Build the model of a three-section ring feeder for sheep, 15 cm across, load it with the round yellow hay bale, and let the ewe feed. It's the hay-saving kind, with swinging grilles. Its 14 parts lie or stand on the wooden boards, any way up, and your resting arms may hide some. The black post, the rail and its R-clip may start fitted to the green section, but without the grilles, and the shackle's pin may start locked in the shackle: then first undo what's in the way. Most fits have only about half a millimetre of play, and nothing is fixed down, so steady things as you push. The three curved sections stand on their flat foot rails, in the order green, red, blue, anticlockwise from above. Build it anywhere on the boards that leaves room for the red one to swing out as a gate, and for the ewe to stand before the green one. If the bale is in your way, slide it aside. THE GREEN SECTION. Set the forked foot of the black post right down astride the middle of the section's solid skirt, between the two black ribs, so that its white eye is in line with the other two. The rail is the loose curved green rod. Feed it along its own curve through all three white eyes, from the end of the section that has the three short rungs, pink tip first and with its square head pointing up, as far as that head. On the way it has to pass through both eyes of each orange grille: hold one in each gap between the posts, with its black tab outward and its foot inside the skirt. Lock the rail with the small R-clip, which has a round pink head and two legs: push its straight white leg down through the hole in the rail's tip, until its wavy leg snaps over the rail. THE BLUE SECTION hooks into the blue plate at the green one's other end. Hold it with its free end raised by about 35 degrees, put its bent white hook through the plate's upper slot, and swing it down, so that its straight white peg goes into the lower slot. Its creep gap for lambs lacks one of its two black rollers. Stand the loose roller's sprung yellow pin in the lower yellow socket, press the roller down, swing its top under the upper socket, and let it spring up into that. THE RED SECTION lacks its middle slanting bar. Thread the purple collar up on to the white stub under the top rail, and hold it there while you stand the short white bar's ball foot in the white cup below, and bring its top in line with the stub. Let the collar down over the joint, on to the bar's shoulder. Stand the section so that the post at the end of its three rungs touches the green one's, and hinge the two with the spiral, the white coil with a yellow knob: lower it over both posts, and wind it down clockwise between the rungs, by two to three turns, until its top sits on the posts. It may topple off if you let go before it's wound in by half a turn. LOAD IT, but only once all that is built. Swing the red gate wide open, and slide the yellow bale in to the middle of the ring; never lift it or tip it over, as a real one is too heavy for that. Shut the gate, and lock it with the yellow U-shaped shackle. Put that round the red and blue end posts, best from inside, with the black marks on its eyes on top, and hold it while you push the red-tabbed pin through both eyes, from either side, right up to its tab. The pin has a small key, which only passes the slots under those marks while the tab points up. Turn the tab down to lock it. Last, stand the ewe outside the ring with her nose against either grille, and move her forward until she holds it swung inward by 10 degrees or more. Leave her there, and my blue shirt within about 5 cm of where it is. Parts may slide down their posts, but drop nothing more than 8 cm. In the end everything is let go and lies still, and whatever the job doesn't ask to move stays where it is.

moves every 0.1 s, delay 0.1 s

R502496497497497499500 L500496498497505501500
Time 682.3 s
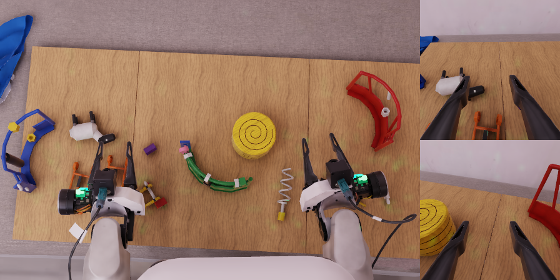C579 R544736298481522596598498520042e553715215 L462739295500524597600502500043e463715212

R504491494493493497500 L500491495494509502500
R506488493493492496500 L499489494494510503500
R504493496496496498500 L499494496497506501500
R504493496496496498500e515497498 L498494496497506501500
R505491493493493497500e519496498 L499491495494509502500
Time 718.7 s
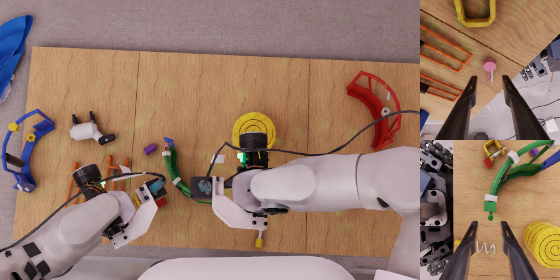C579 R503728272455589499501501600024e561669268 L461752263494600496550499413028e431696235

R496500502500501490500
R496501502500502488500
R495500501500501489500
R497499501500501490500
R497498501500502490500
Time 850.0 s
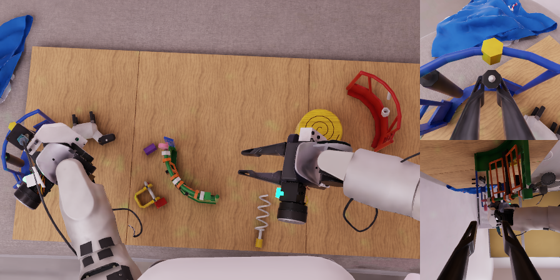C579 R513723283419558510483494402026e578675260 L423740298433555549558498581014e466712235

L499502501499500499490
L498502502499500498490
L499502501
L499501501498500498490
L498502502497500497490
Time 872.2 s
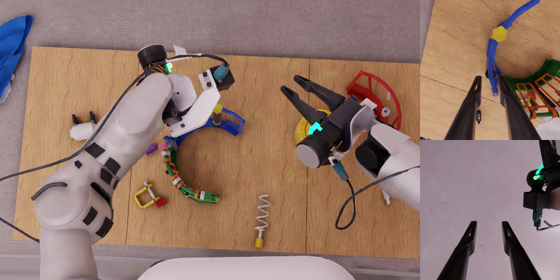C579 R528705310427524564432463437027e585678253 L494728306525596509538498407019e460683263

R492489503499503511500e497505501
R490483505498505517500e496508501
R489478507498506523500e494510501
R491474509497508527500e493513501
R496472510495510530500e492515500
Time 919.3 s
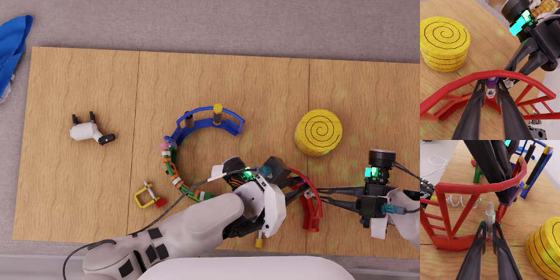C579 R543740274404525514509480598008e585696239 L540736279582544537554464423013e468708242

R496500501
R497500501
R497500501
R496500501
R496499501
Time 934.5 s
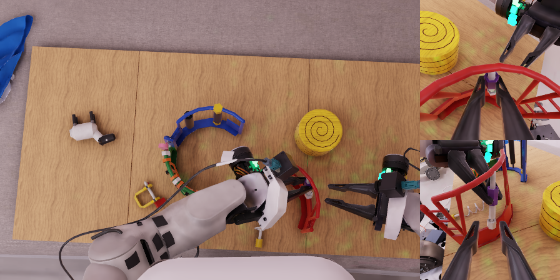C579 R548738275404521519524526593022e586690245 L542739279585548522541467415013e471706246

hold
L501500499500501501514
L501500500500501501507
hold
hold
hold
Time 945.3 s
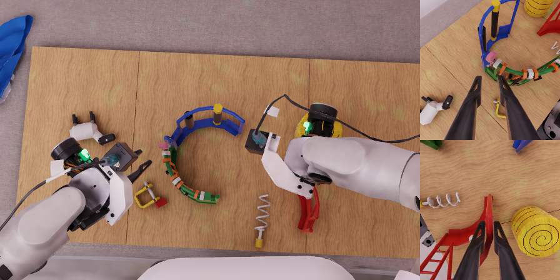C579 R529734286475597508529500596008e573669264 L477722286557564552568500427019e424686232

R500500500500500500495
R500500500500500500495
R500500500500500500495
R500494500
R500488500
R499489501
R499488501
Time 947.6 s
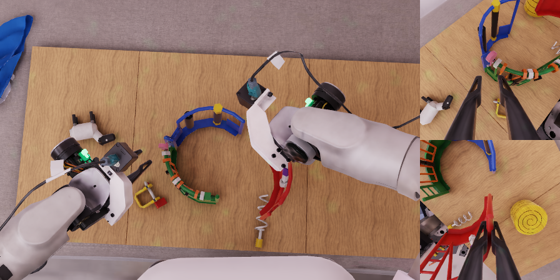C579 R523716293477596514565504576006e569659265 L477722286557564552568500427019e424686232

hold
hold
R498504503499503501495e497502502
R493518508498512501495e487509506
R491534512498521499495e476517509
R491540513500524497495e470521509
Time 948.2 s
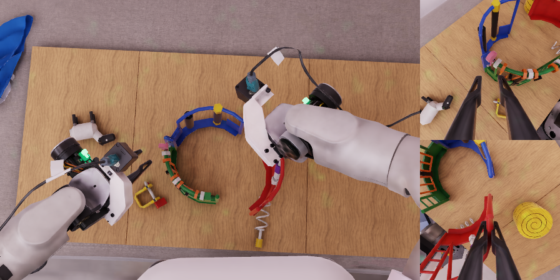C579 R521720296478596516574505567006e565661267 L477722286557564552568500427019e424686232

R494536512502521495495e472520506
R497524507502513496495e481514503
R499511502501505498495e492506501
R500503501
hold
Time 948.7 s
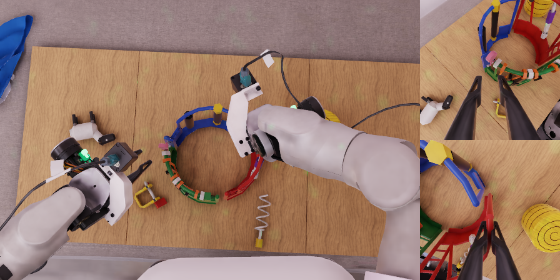C579 R518732300488597523588500547006e556668269 L477722286557564552568500427019e424686232

hold
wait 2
R500501498
R499502497499500501495
R499502497
hold
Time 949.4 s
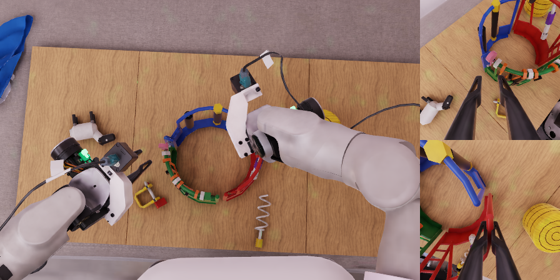C579 R518733299488597522588500547006e555669269 L477722286557564552568500427019e424686232

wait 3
R499501500
R498502500
R497502500
R497501500
R498501500
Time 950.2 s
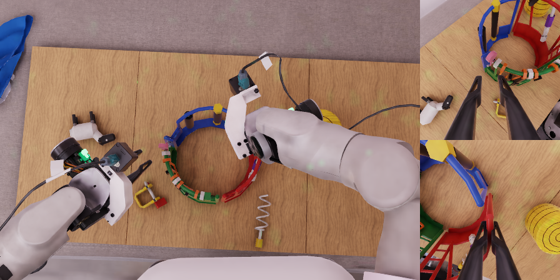C579 R518734299487597522588501547006e555669269 L477722286557564552568500427019e424686232

R498502500
R497503501
R497502501
Re495497501
Re496497501
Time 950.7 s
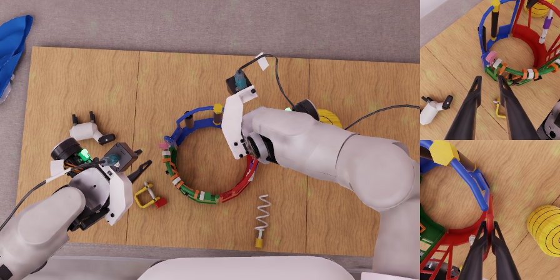C579 R517734299487597522589501546006e554670269 L477722286557564552568500427019e424686232

hold
hold
hold
R501501499499500499515
R501501499499500499515
R500500500500500499511
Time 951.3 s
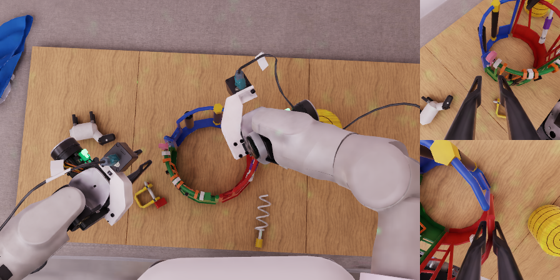C579 R516734299487597522589501546013e553669269 L477722286557564552568500427019e424686232

hold
hold
hold
R501494499
R502488498
R501488497
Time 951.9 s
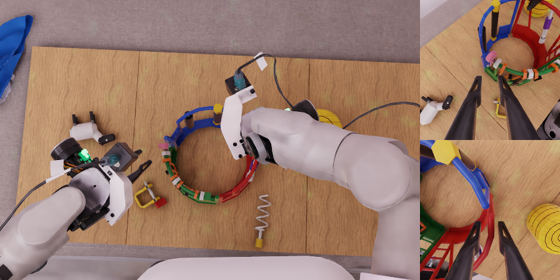C579 R517733298488597522589500546019e553668269 L477722286557564552568500427019e424686232

R501488497500500501491
R501487496500500501491
R502486497500500500495
R501489497
R500494499
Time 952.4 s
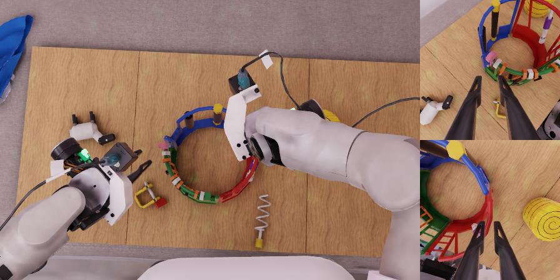C579 R518727297488597522589500546011e556663269 L477722286557564552568500427019e424686232

hold
hold
hold
R496501494498499502500e501502500
R485504482494495504500e501509500
R473507466490491507500e501517500
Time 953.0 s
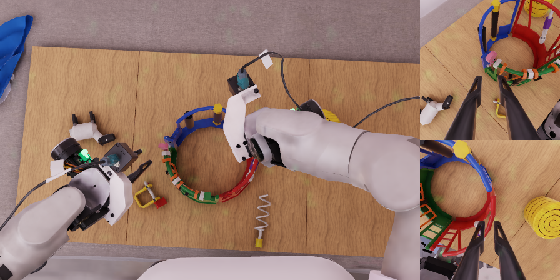C579 R516726295486597520588503548011e557664269 L477722286557564552568500427019e424686232

R464505455488488511500e501523499
R461499451488487514500e502526498
R464492454489488515500e502526496
R471487461491491514500e502524495
R479487472494494512500e502520495
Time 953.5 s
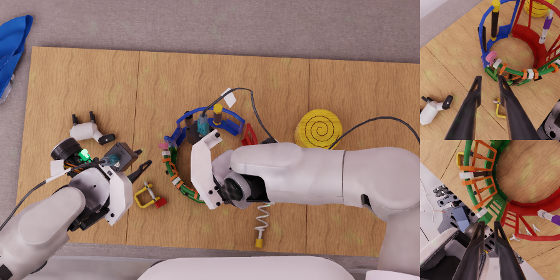C579 R499725273464593497573530561011e557674268 L477722286557564552568500427019e424686232

R488491484496497508500e502512497
R496497493498499503500e501505499
R499500498
hold
hold
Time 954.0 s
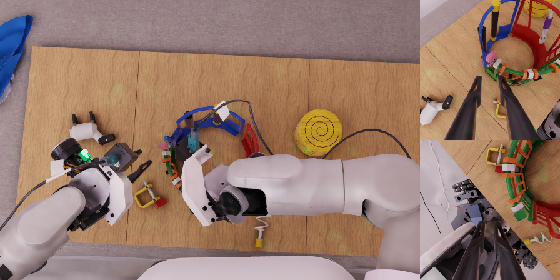C579 R494722268456589491567540563011e559679267 L477722286557564552568500427019e424686232

hold
R504504498499499504500
R507508496499499508500
R510510496498499509500
R509509495498499508500
R509509496498501507500
R510510495498502507500
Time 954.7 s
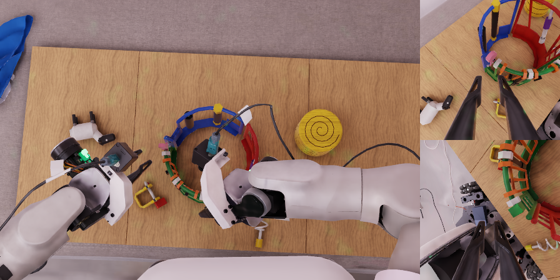C579 R498726266444582488560550563011e565683264 L477722286557564552568500427019e424686232

R510510495499503507500
R510510495499503508500
R507507496499502505500
R508507497499504504500
R508508497499506505500
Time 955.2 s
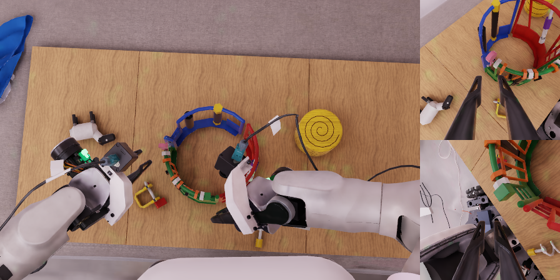C579 R502730265434575490557558559011e572687259 L477722286557564552568500427019e424686232

R510511495498506504500
R510510495498506504500
R507507496499505503500
R507507496499506502500
R509509496499508502500
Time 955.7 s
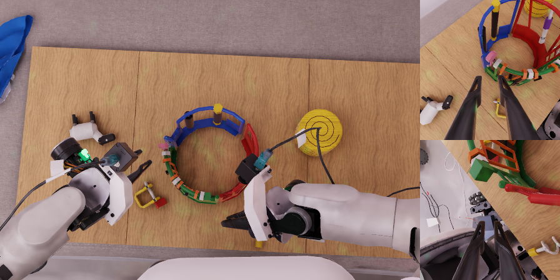C579 R506734263429570496558563551011e577690254 L477722286557564552568500427019e424686232

R511511496498509501500
R509509496498508501500
R509509496498508499500
R510510496497510498500
R510510496497511498500
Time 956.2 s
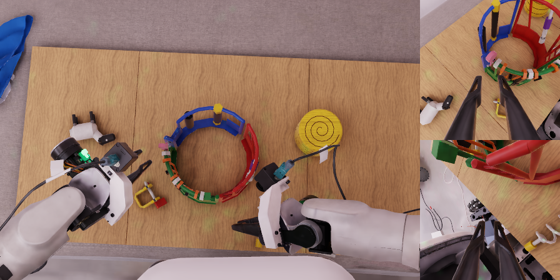C579 R511739262428570505565564540011e580692250 L477722286557564552568500427019e424686232

R506506497498507499500
R506506497498507497500
R508508497497509496500
R509508496496509496500
R506505498498506497500
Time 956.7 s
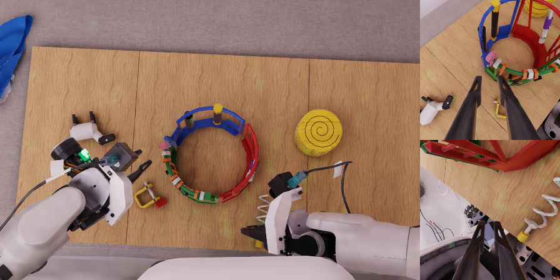C579 R515743261434574513574562526011e582693246 L477722286557564552568500427019e424686232

R505505498498505497500
R506506497497506496500
R506506497497507495500e500499502
R505505498497506496500e499499503
R503502499499503497500
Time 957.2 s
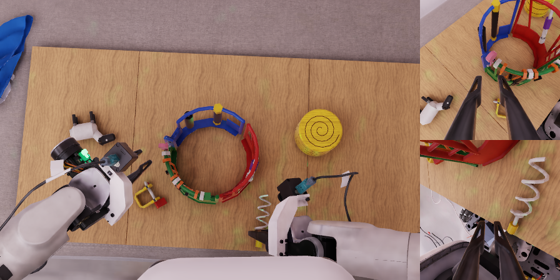C579 R519747260441579517581557514011e582694245 L477722286557564552568500427019e424686232

R503503499499503497500
R503503498497504497500
R503504498497504497500
R503503498498504497500
R503503498498503497500
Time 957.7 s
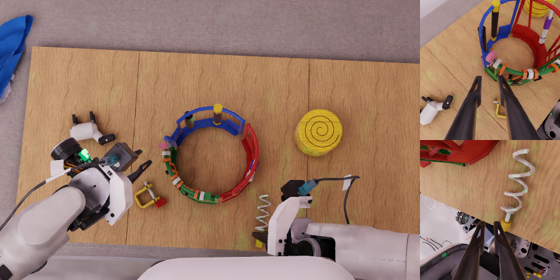C579 R521749259448584518586551505011e582694245 L477722286557564552568500427019e424686232

R502502498498503497500e498497506
R501502499499502498500e497496507
R501502500499501498500
R502502499498502497500
R503502500499503497500
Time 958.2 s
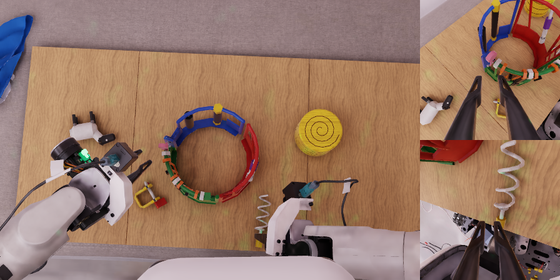C579 R522750258453586517588548501011e581694247 L477722286557564552568500427019e424686232

R502502499499503498500
R502502498498502498500e498497505
R502502498498502498500e497497507
R502502500499502497500
R502503499499502497500
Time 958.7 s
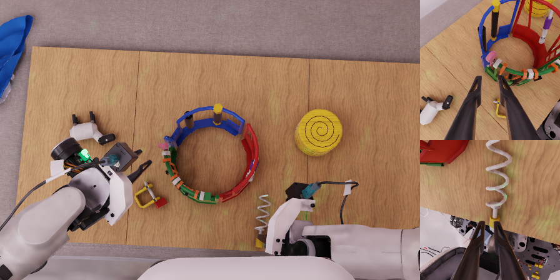C579 R524751258458589517590543495011e580694248 L477722286557564552568500427019e424686232

R502503500499503497500
R502502500
hold
hold
hold
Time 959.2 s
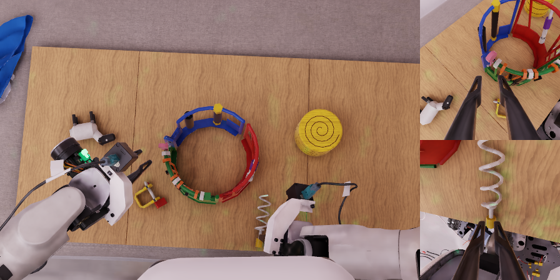C579 R524752258461590517591541492011e580695248 L477722286557564552568500427019e424686232

hold
R499506501
R497511501
R495512500
R497507500
R497505500
R497507501
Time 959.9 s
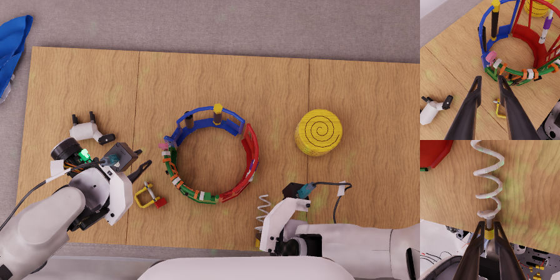C579 R523756258461591518591541492011e578696248 L477722286557564552568500427019e424686232

R497505500499499500489
R499502499499499500489
hold
hold
hold
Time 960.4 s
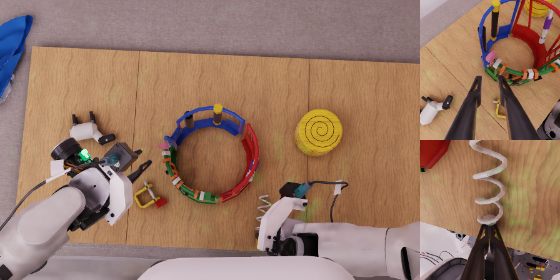C579 R522757259461591517591541492003e576697248 L477722286557564552568500427019e424686232

R500494500
R500488500
R499488501
R500488501
R500486501
R499485501
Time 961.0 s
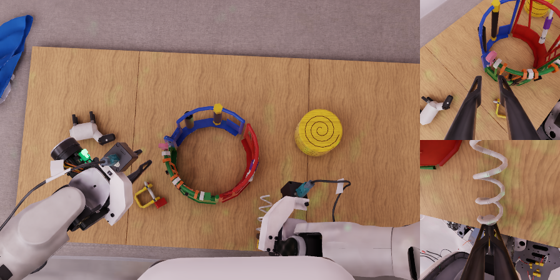C579 R522752258461591516591540492003e578695249 L477722286557564552568500427019e424686232

R499486501
R500492501
R500497500
hold
hold
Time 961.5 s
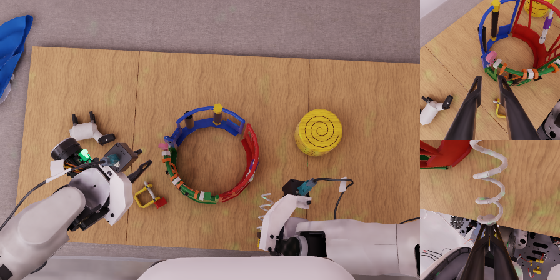C579 R522748259461591516591540492003e579693250 L477722286557564552568500427019e424686232

R500494502503498501497 L502499498502501502505
R500488505506496501497 L505498497503502505505
R500486507507496500497 L506499496503503506500
R499486506507496500497 L507497497504504505500
R499486506507495501497 L506497496504503505500
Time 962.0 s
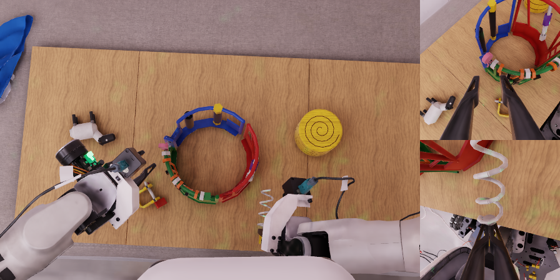C579 R522744260460589521591541500003e580690252 L478722285554565553565507425024e424686232

R500486506507495501497 L506498496504503506500
R500486506507496500497 L507498496504503506500
R500486506507496500497 L507497497504503505500
R500486506507495501497 L507497497504503505500
R500486505507495501497 L507498496504503505500
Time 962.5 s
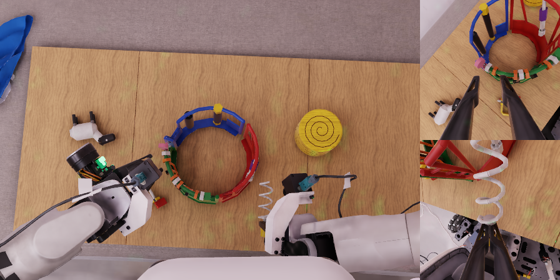C579 R522736264457585529590541514003e581684255 L481720283549567556560521422024e425686234

R499486505507496500497 L507498496504504505500
R500486506507496500497 L507498496504504506500
R499486506507495501497 L507497497504503506500
R500486505507495501497 L507497497504503505500
R499486505506496501497 L506497496504503505500
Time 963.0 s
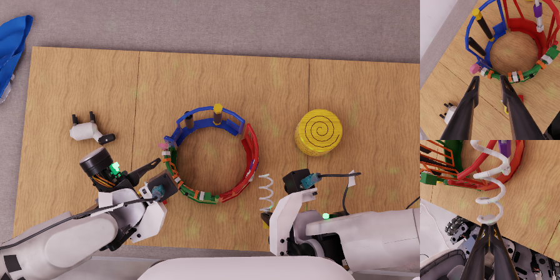C579 R522730266454581536588540525003e582679256 L484719282546568558553531421024e426687235

R500486505507496500497 L507498496504503506500
R500486506508495500497e499484505 L507497496504503506500
R500486506507495500497 L507497496504504506500
R499485506507495501497 L507497496504504506500
R499488504506496501497 L507498497504503504500
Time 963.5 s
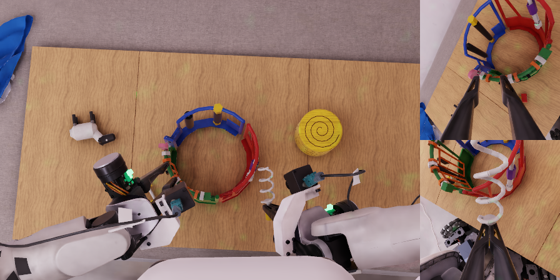C579 R522723269450576541586536537003e582672257 L487718280542568560544542421024e428689237

R499488504508495500497 L508497496505503506500
R499487505510493500497e497482504 L509496495506504508500
R499487506510493500497e496480505 L510496495506505508500
R499491504506495499497 L507498496504504505500
R499493503506495500497 L507497496504504506500
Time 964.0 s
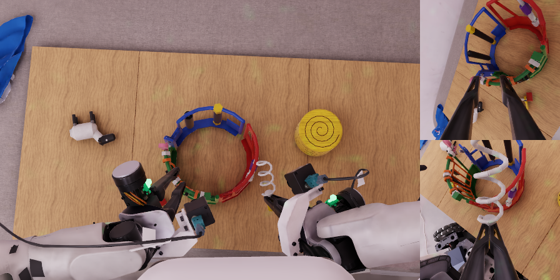C579 R522717272446570547582530550003e582666258 L491717278537567564534554423024e431691240

R498492503509493500497 L508497495505504508500
R499493503509493499497 L510496495505504507500
R499494502506495499497 L508497496504504506500
R498494503509493499497 L504498498502502503500
R497494504513490499497
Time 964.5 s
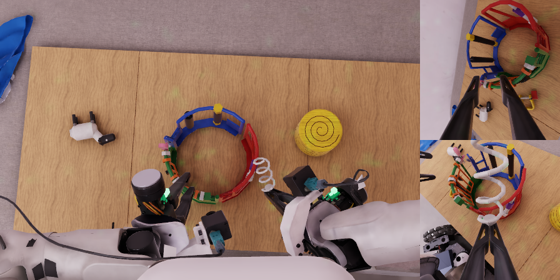C579 R521714274441563550576521562003e582663258 L494715276533567566522563425024e434692244

R499496503509493499497
R499497503510492499497
R498497503514489498497
R497499503516488497497e503506498
R497499504516489497497e505508497
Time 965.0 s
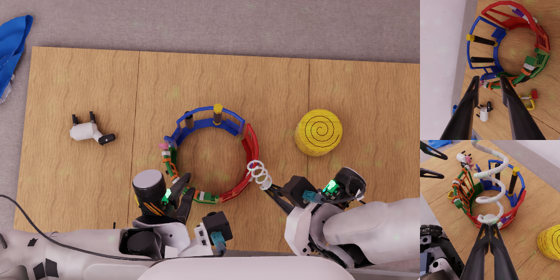C579 R520712275433553552563503577003e580661259 L495715276533567566522563426024e435692244

R499500504515490498497
R498500502515489497497
R498500501515488496497
R498499502515488496497e502504499
R497499502516489496497e504507497
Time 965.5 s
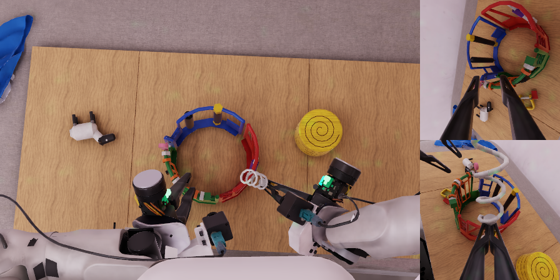C579 R519712276425542550545477586003e580662259 L495715276533567566522563426024e435692244

R498500502515490497497
R498500500515489496497 Le499495503
R498500500516489495497 Le499495503
R497500500516489495497e501504499
R497500500516489495497e504505497
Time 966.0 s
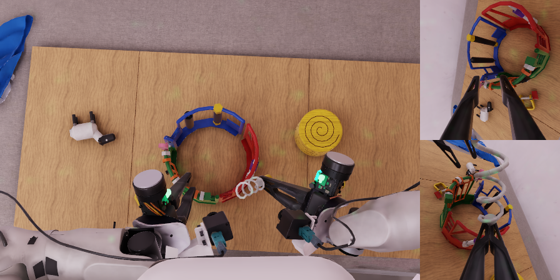C579 R517712276418534545524449583003e579663260 L495715276533567567522563426024e435691245

R499500500515491496497
R498499499515490495497
R498500499516489495497
R498500499517490495497e502503499
R497500499516490494497e504505497
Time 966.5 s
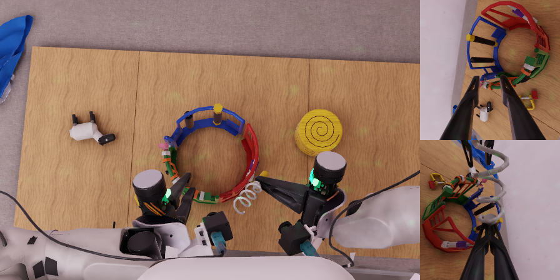C579 R516711275412529538504426567003e579663260 L495715276533567567522563426024e435691245

R498500500515491495497
R498500501516491495497
R497500500517490495497
R497499500517490495497e503504498
R498500500516490495497e507506495
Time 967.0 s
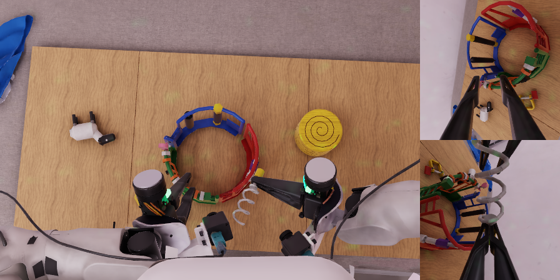C579 R515711275408527530486410541003e578664261 L495715276533567567522563426024e434691245

R500500502509496498497
Le499496503
Le499496503
hold
hold
